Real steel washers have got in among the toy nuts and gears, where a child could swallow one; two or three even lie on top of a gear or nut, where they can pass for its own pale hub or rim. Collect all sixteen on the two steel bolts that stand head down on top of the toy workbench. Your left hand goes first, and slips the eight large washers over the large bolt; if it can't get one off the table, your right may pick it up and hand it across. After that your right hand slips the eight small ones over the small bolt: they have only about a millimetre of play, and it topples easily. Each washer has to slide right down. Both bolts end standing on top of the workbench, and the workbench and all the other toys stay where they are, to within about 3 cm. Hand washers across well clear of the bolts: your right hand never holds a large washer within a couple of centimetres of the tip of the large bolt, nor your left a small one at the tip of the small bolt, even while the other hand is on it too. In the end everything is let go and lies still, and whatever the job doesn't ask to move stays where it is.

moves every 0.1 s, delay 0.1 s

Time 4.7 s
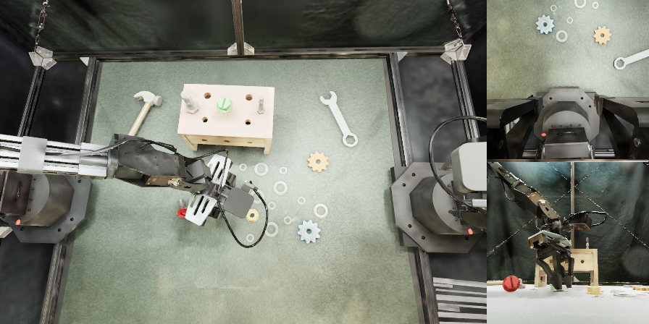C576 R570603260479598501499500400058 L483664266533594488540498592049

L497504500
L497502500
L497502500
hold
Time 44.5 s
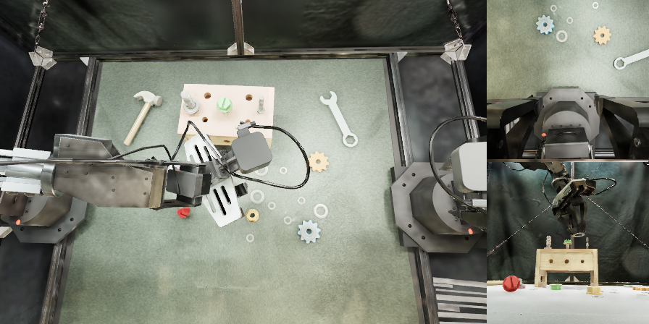C576 R570603260479598501499500400058 L487623274545587519464498593031

L457459539503517489490
L461471556502514489490
L464479563501509491490
L466482565499506493490
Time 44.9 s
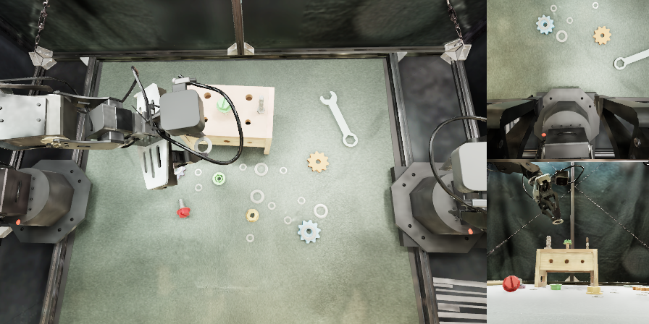C576 R570603260479598501499500400058 L475612289556582513483496599031

L473489555498502495490
L478495546497500497490
L488503528497500498490
L494508517497500498490
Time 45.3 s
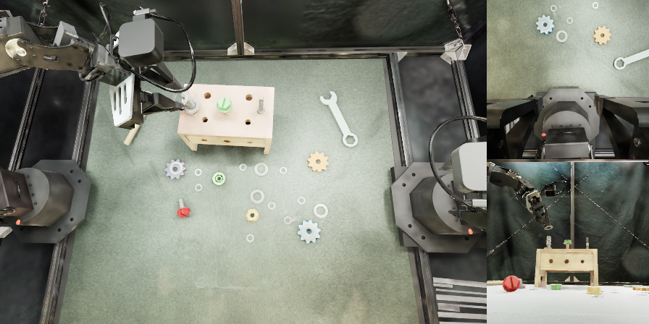C576 R570603260479598501499500400058 L464609311561579511487497599030

L500511507
L503511502
L504508499
L504505499
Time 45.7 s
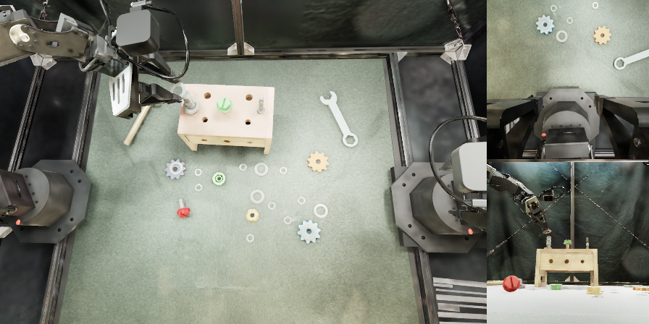C576 R570603260479598501499500400058 L463612313561578510487498599030

L503503499
L503503498
L503502498
L503502498
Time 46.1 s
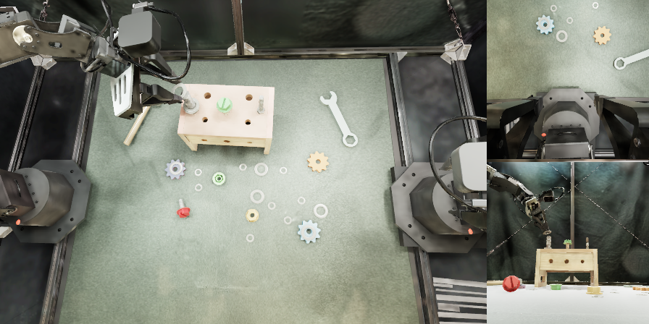C576 R570603260479598501499500400058 L464612313561578509487498599030

L503501498
L502501499
L501500499
hold
